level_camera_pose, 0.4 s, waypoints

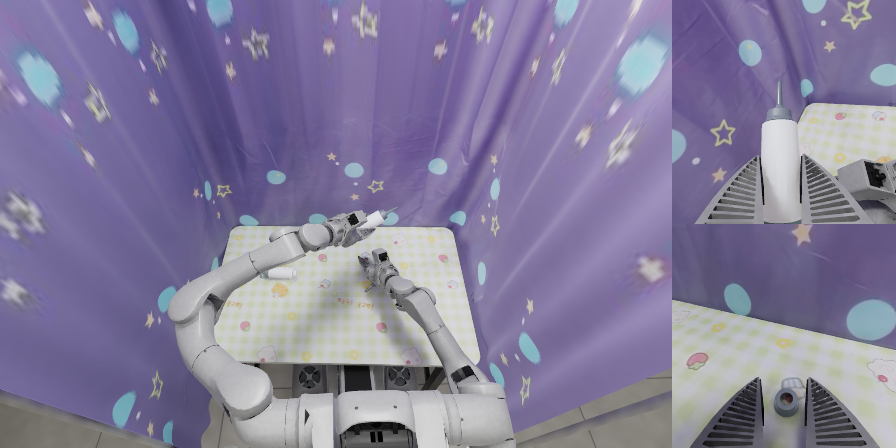R 94 1197 774, -28 56 78, 94 0 34, 50. L 85 941 744, 56 56 61, 45 41 -79, 44. Camera 1255, -2 78 62, 100 3 0
R523799444472556578594500534050 L521735436556556561545541421044

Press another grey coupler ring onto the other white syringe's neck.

R523799444471556578594500534052 L498768431544574551545531417000
